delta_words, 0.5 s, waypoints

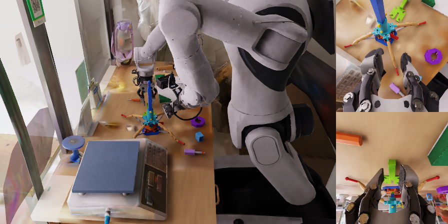R -100 804 1204, 3 97 -23, 99 0 13, 30. L 8 670 957, -43 70 57, 79 -2 61, 32. Camera 825, 0 58 82, 100 0 0

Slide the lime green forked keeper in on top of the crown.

R right 2 down 7 away 1 tipaway 0 close 30 L left 51 up 35 away 5 tipnear 1 cw 16 tipleft 1 open 1
